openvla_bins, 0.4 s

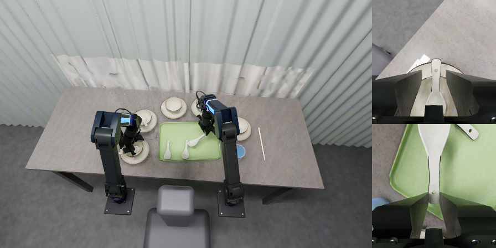R 117 56 1182, 2 71 70, -50 -60 62, 16. L -351 146 1115, -44 66 61, -56 -73 39, 35. Camera 1143, 1 -52 -85

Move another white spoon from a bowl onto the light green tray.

88 136 138 129 88 88 0 128 128 128 128 128 128 110
